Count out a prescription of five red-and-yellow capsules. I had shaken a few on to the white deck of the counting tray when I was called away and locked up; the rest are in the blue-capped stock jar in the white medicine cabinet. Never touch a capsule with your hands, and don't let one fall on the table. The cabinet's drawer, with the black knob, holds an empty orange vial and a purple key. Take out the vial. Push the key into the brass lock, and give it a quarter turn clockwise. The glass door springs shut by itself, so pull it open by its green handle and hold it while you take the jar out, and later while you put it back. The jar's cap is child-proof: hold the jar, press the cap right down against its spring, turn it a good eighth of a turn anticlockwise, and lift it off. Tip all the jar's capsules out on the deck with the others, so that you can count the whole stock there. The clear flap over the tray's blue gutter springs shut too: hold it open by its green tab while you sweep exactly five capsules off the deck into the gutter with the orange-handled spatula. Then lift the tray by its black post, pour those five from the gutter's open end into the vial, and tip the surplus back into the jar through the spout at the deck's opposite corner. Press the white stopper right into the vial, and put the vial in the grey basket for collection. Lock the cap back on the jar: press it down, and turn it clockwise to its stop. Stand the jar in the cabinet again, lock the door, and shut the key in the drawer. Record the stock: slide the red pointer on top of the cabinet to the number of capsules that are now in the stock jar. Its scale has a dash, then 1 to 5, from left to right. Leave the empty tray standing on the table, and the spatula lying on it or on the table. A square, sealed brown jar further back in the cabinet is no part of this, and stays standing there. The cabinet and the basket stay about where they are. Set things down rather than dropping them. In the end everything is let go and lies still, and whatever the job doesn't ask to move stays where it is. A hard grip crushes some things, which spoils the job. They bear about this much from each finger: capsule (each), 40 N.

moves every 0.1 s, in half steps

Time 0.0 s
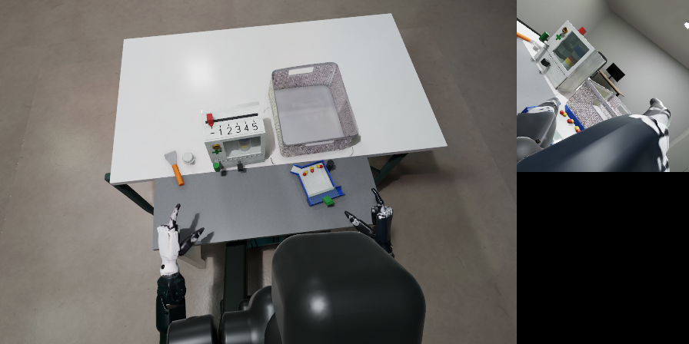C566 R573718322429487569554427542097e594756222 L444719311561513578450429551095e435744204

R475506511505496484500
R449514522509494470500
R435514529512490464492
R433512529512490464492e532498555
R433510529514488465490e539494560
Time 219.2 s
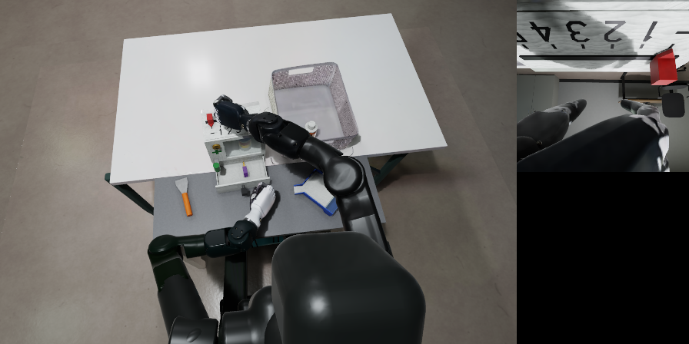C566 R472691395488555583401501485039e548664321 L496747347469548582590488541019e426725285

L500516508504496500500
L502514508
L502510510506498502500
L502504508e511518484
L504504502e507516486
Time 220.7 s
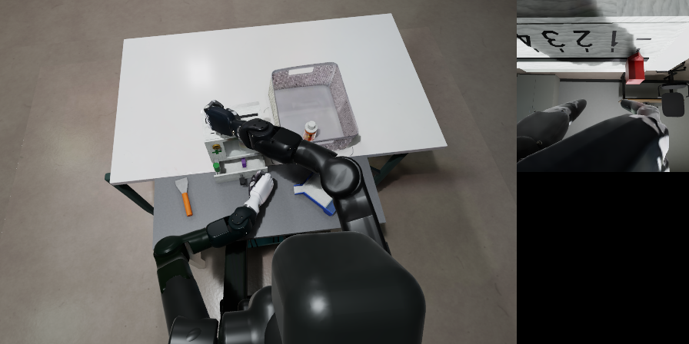C566 R465690388489555583401501486039e545662320 L494751361468545584590488541019e430727286

R452516464 L490496552
R465526476 L490498544
R478532491e478512495 L494498542
R486536497e482514497 L492496542
R492530506 L495496530
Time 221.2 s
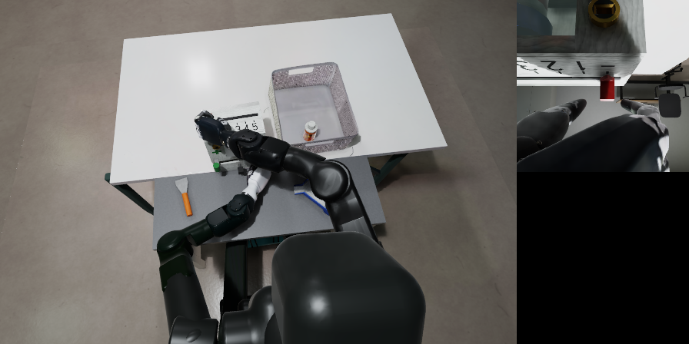C566 R459696384488555583401501485039e540664319 L492751371467545583590488541019e433726289

R491522512 L497496518
R497518516 L497496512
R497518514 L498496510
R497518512 L498496508e506506496
R498516508 L498496508e506508496
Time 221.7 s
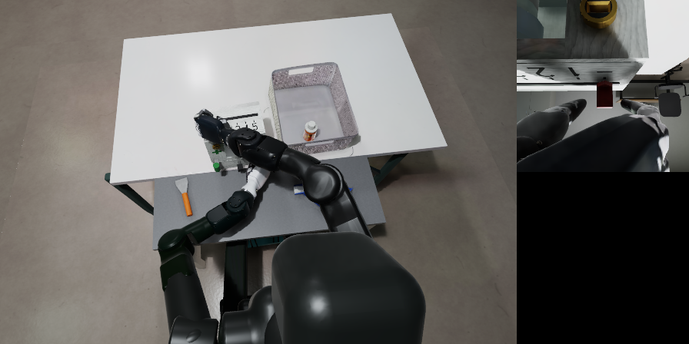C566 R458698387487555583401500485039e536668318 L492750373467545583590488542019e433725290

R498516508 L500498504
R498516510
R500512508498500500460
R500510502498500500460
R500508498498500498484
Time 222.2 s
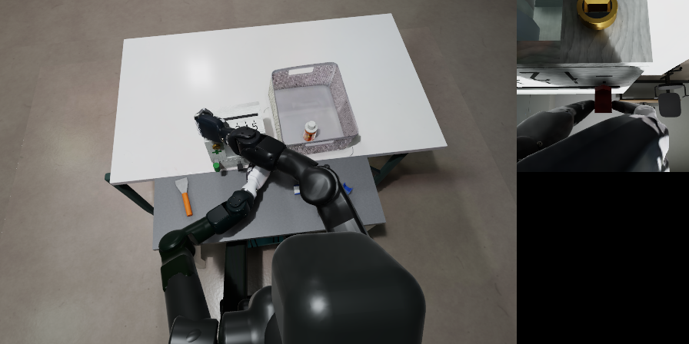C566 R457699389487555583401500485017e535670317 L492750374468545583590487542019e434726289

R500506500498500498487
R500506498498500498487
R502506498498500498487
R502506500
R502506500
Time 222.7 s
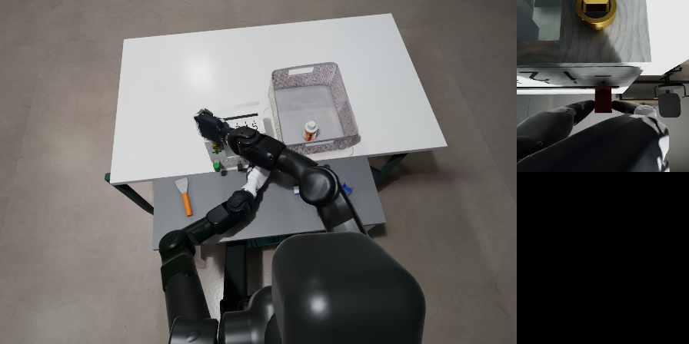C566 R457699389487555583401500485017e535670317 L492750374468545583590487542019e434726289

R502506500
R500506498
R500506498
R502504500
R502504500
R502504500
hold
R522504503 L503500474
R542504508 L507500444
R550504506 L501492426498502498511
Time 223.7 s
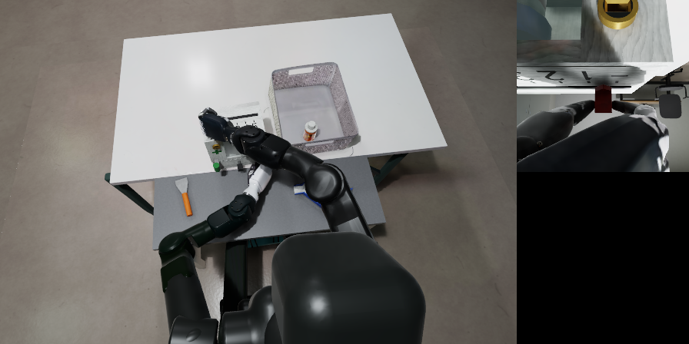C566 R462699390487555582401500485017e539668319 L494749368467544583590487542019e433727287

R550502508 L485486423498502498511
R538502508 L476486445498500500505
R532502505 L464478458498500500515
R532502505 L452466464500500500515
R536504506 L440458463500500500509
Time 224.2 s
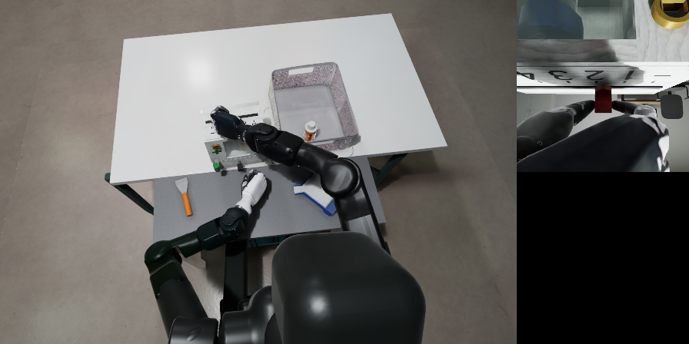C566 R470699391488555582401501485017e548667321 L487743356468545583590486541031e423726281

R526504505 L455474476
R524502505 L455472480500500502506
R526502505 L447466476498500502506
R530504503 L441458473500500500505
R524504503 L451470482e459480474
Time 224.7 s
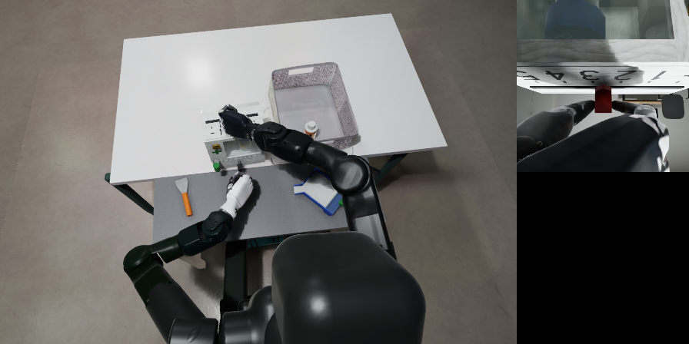C566 R476699392488555582401501485017e553666322 L476735352468544584590487542033e412720277

R516504503 L461478482e467484474
R510502502 L469482479
R508502502 L473480479
R506504500 L475484483
R506504500 L481488485
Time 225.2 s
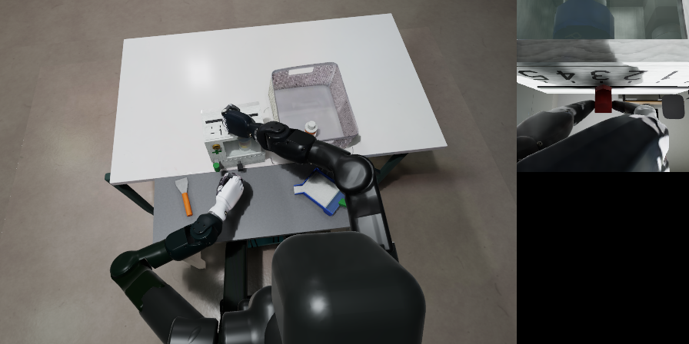C566 R477699392488555582401501485017e555666323 L469730349467545583590487542033e405717273

R504504500 L485490487
R502504500 L486490489
L486492489
L488492489
L489492487
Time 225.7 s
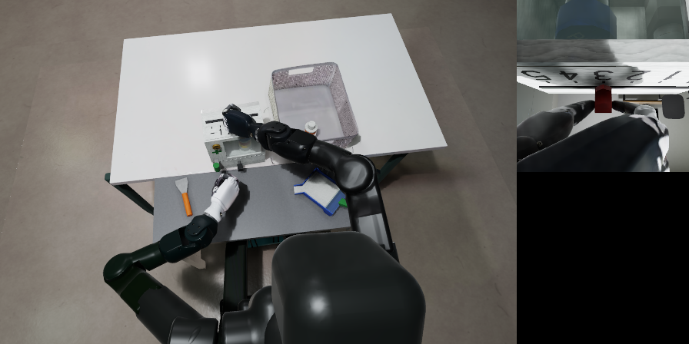C566 R478699393488555582401501485017e555665323 L466728347467545583590487542033e403714271

L494494490
L498498494
L500500496
L500500496
L500500496
L500500496
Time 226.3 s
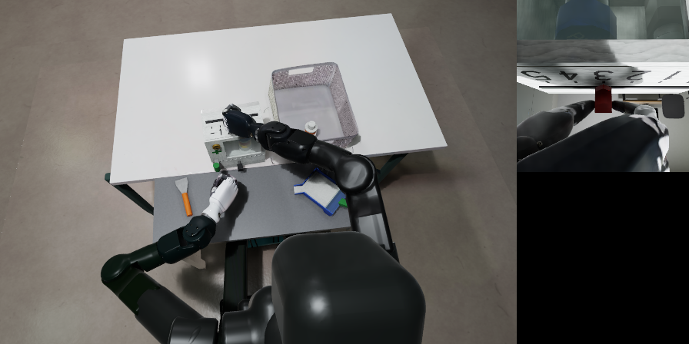C566 R478699393488555583401501485017e555666323 L465728346467545583590487542033e402714270

L502500496
hold
hold
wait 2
R500502500500500502530
R500502500500500502530
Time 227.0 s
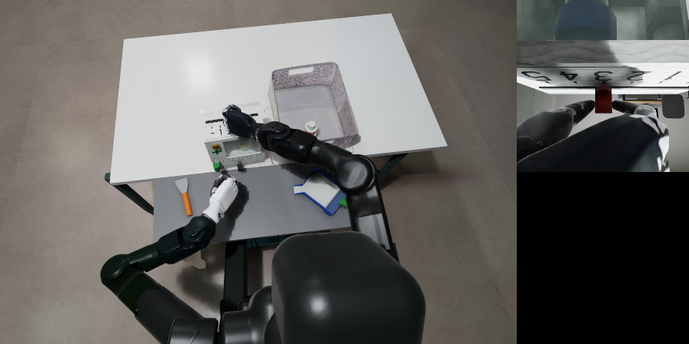C566 R478701392488556582401501485026e556666323 L465727346468545583590487542033e401713270

R502504500500500500520
R498486502502500502506
R496484502
R496486502
R498490500
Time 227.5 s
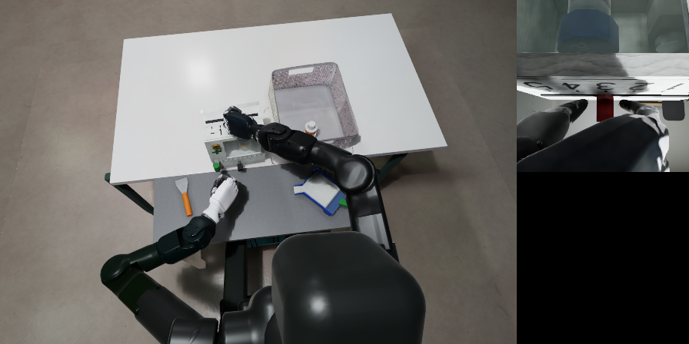C566 R478702392488556582401501485036e556666323 L465727346468545583590487542033e401713270

R503474486
R503456470
R514448463
R522448463
R540464458
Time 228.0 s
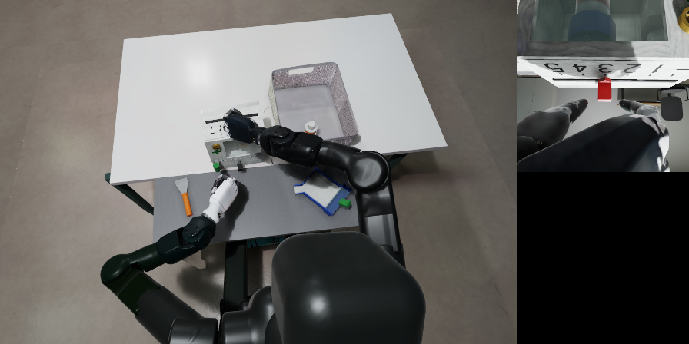C566 R480694384487556582401501484036e562659322 L465727346468545583590487542033e401713270

R554476452
R543486470
R547490472
R552494466
R554498458
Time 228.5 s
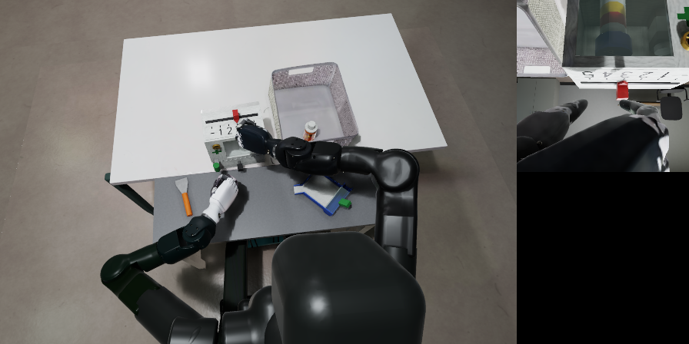C566 R491693374487557581401501484036e575655320 L465727346468545583590487542033e401713270

R541494480
R533494483
R529494483e534508496
R525496479e534510496
R525498485
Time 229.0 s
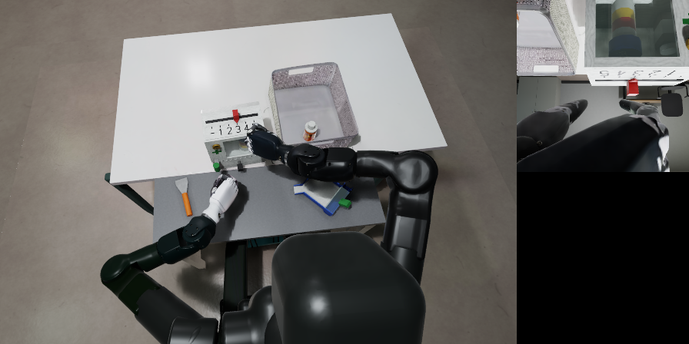C566 R497691369487556582401500484036e583654319 L465727346468545583590487542033e401713270

R523504487
R518502491
R516500493
R514500493
R514500491
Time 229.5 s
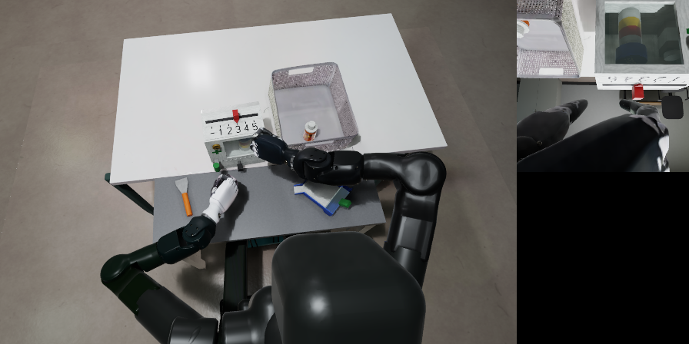C566 R501692366487556582401501484036e587654318 L465727346468545583590487542034e401713270

R512498493
R508498498e512512501
R504498502e506514502
R504504500
R504506500
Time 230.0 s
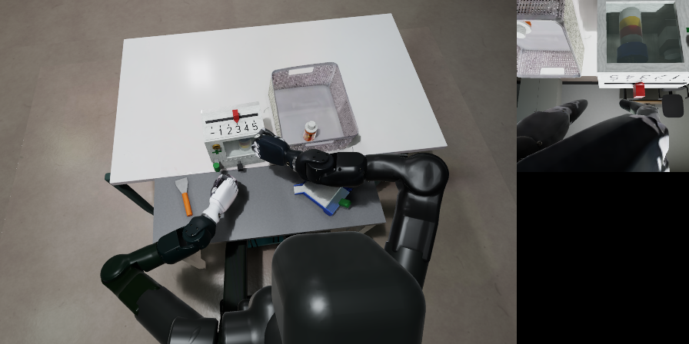C566 R502691365487556582401500484036e589655318 L465727346468545583590487542034e401713270

R504504502
hold
hold
hold
hold
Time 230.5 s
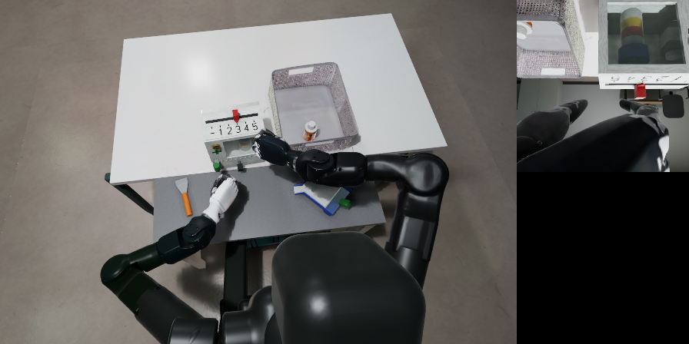C566 R502691365487556582401500484036e589656318 L465727346468545583590487542034e401713270

hold
hold
hold
hold
hold
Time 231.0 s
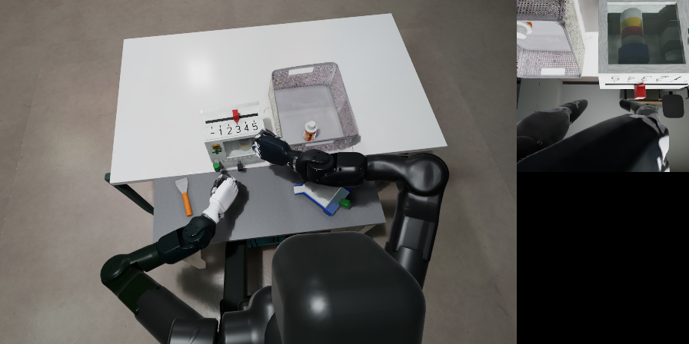C566 R502691365487556582401500484036e589656318 L465727346468545583590487542034e401713270

hold
hold
hold
hold
hold
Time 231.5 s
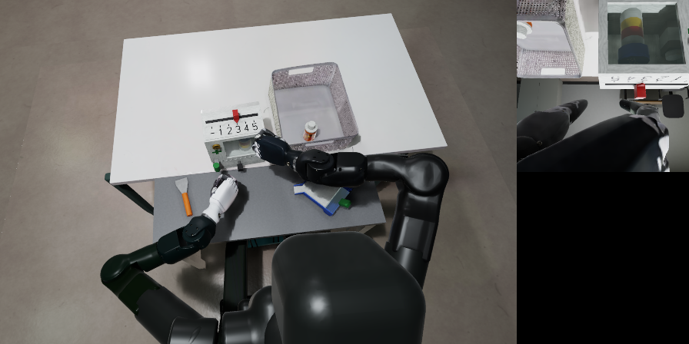C566 R502691365487556582401500484036e589656318 L465727346468545583590487542034e401713270

done
